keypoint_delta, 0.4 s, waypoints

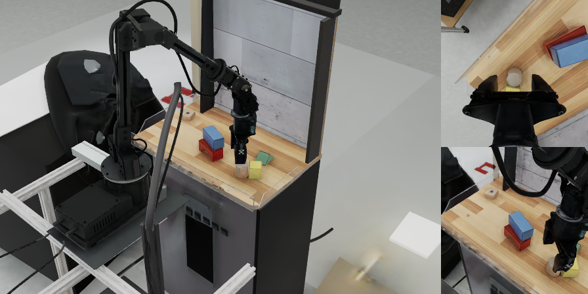R 36 744 1015, -4 100 -5, -9 5 99, 52. Camera 810, 0 59 81, 100 0 0

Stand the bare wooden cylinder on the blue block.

R504509493496502505509499506
